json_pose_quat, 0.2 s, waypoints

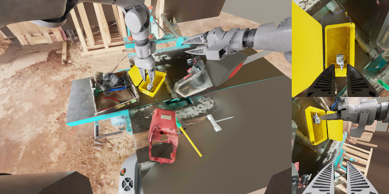R 607 -184 275, 68 56 -48, 23 45 86, 37. L 560 9 90, 1 -12 -99, -49 -87 10, 37. Base. Head 0 54. Camera 59 26 599, 59 0 -80, -2 -100 -2
{"right": {"position": [0.607, -0.184, 0.275], "rotation": [0.262, 0.286, 0.811, 0.437], "gripper": 0.037}, "left": {"position": [0.560, 0.009, 0.090], "rotation": [0.056, 0.966, -0.251, 0.018], "gripper": 0.037}, "base": [0.000, 0.000, 0.000], "head": [0.000, 0.950]}

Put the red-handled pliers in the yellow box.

{"left": {"position": [0.546, 0.022, 0.092], "rotation": [0.059, 0.950, -0.306, 0.021], "gripper": 0.029}}
